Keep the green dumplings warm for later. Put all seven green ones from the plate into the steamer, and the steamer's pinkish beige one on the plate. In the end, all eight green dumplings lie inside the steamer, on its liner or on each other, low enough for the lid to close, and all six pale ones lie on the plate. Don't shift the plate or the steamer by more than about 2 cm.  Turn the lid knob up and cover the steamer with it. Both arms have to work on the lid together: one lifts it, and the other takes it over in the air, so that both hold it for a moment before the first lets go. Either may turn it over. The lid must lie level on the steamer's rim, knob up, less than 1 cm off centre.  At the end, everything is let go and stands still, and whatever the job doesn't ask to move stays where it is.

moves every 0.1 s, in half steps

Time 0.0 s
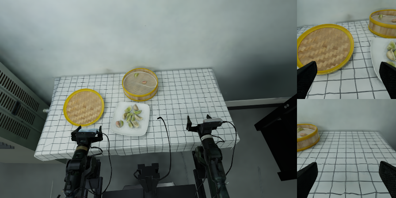C556 R569686347495527596600499505099 L423690335494537593599511502100

L512500501488506499500
L524500501476512499500
L536496504466520499500
L544490506462524498500
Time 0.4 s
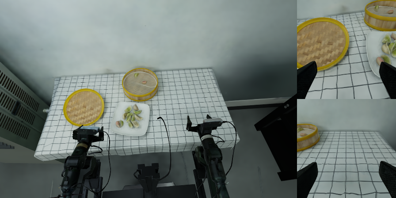C556 R569686347495527596600499505099 L426691335500549587599511494100

L548490512460524500500
L547490514458524500500
L551488520458524502500
L555488526456524504500
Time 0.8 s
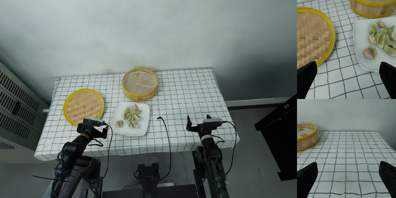C556 R569686347495527596600499505099 L433690337510566575598509480100

L561488535458522506500
L562490539458520508500
L564494545460518510500
L564496549462518510500
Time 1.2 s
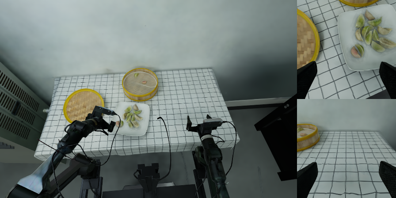C556 R569686347495527596600499505099 L444688344515584552593505464100

L564502551466516508500
L564504551468516509500
L568508551472514509500
L568512551474512509500
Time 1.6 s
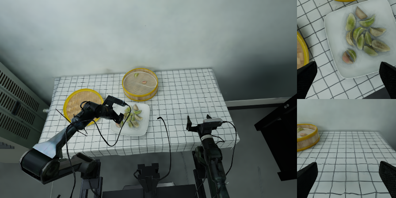C556 R569686347495527596600499505099 L455690353514593535590503456100

L566514551476510507500
L562518551478508507500
L543512534484506505500
L539514530486504503500
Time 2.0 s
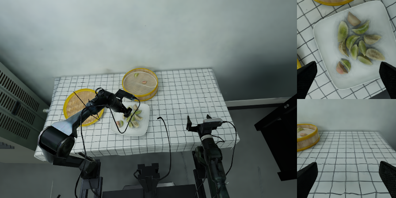C556 R569686347495527596600499505099 L463692361511596524587502451100

L537512528488504503500
L539514530488504503500
L527510519492502502500
L523508515492500500500
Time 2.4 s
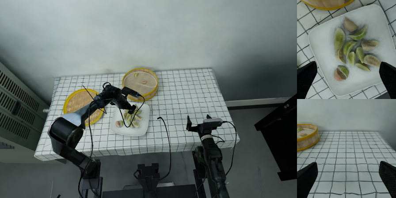C556 R569686347495527596600499505099 L468695366509598519586502450100

L521508515494500500500
L521506515494500500500
L519506513
L518506511494500502500
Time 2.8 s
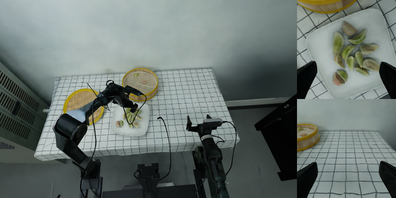C556 R569686347495527596600499505099 L470696368509598517586501449100

L518506509
L518506509
L516504509494500500500
L512502507
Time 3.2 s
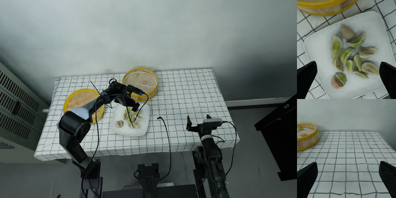C556 R569686347495527596600499505099 L472697370508598515586501449100

L508500502
L504500498
hold
hold
